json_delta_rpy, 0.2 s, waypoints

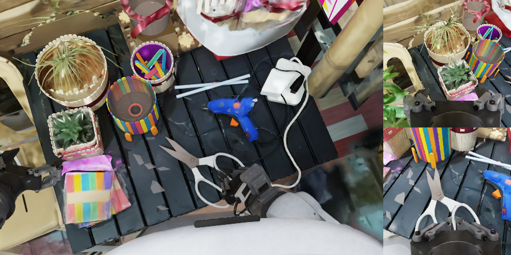R 257 -50 38, 48 34 -81, 57 -83 -1, 6. L 302 309 213, 56 -20 -81, -28 -96 4, 90. Camera 90 34 1160, 24 -3 -97, -11 -99 0

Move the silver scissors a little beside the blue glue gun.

{"right": {"position": {"x": 13.3, "y": -16.5, "z": 0.0}, "rotation": {"roll": -0.1, "pitch": -0.1, "yaw": 12.2}, "grip": 0.00}}
